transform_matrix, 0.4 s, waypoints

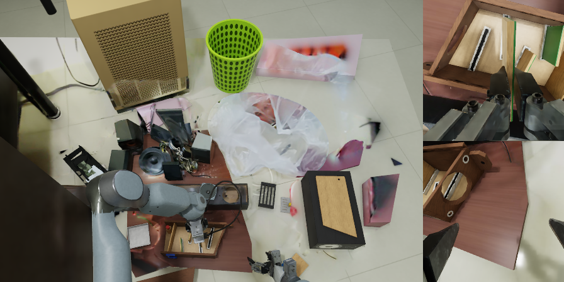R 279 -187 125, 53 44 -72, 29 -90 -34, 94. L 356 68 181, -11 -4 -99, -24 97 -1, 6. Camera 74 -16 1528, 48 3 -88, 2 -100 -2
right matrix: 0.793 0.291 0.535 0.279 0.028 -0.895 0.444 -0.187 0.608 -0.337 -0.719 0.125; gripper: 0.094
left matrix: -0.964 -0.239 -0.113 0.356 -0.236 0.971 -0.039 0.068 0.119 -0.011 -0.993 0.181; gripper: 0.006

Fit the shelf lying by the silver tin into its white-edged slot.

right matrix: 0.877 0.041 0.480 0.269 -0.128 -0.941 0.314 -0.227 0.464 -0.337 -0.819 0.107
left matrix: -0.984 -0.150 -0.093 0.351 -0.150 0.989 -0.012 0.070 0.094 0.003 -0.996 0.119; gripper: 0.000
